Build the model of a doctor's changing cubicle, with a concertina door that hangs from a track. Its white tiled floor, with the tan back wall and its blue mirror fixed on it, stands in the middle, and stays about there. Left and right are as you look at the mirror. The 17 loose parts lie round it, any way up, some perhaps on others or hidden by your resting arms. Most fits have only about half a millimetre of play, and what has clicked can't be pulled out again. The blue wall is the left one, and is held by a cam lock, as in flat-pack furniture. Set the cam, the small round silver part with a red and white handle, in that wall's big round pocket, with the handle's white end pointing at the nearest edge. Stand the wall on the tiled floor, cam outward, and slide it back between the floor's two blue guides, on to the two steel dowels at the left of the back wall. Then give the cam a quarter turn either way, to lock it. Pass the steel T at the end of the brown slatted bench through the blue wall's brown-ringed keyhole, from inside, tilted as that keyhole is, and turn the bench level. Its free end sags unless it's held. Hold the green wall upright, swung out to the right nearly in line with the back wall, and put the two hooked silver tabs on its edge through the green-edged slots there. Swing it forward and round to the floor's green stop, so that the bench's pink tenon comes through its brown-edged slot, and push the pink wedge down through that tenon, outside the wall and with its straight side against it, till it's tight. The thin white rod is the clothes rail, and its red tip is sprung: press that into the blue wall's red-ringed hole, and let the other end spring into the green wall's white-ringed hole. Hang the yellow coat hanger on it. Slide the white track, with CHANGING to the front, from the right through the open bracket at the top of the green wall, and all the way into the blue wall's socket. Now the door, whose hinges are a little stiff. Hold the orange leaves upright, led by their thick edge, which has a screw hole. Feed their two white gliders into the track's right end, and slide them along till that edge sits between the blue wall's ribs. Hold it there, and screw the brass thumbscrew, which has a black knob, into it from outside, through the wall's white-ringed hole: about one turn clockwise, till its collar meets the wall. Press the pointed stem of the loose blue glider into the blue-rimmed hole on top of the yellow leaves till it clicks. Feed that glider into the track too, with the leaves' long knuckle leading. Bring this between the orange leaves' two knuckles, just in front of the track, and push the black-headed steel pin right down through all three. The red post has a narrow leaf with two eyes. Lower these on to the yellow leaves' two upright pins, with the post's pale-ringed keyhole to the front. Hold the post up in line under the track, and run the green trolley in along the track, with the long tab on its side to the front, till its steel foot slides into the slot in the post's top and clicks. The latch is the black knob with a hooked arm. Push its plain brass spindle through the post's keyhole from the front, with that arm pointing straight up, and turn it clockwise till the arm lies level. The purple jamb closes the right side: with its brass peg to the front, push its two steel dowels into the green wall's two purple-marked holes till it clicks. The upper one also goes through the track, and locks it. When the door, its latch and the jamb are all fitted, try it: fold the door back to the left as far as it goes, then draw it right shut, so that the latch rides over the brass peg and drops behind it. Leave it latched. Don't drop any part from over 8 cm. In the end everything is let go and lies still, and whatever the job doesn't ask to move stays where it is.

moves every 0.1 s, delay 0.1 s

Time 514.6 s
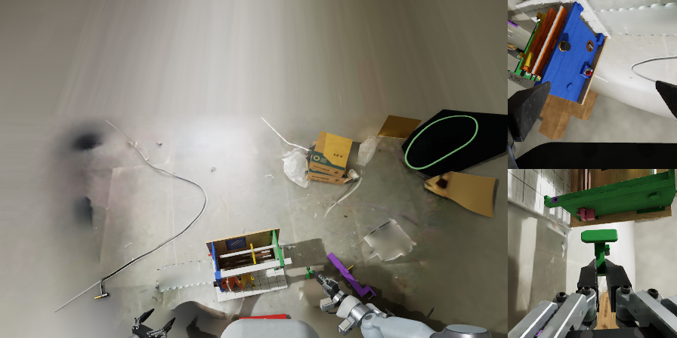C560 R549853339442533574493407536009e632748262 L415840300549550572413536535100e377725198

R493493499490513511492
R492493499491512511492
R493493499491512511492
R493493499490512511492
R492492499490512512492
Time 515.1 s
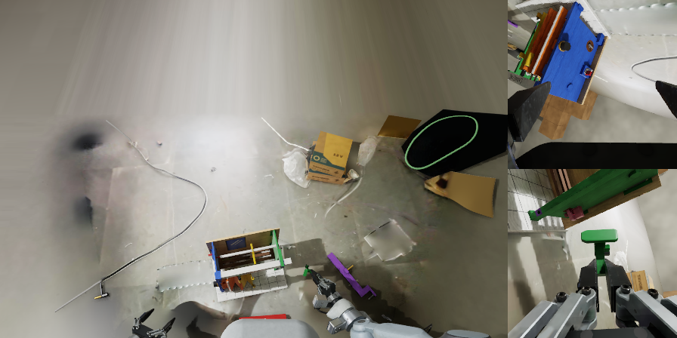C560 R547850340453536581522416550009e632749259 L415840300549550572413536535100e377725198

R493492500491512511492
R493493499491512511492
R492492500491512512492
R492492500490512512492
R492491500490512511492
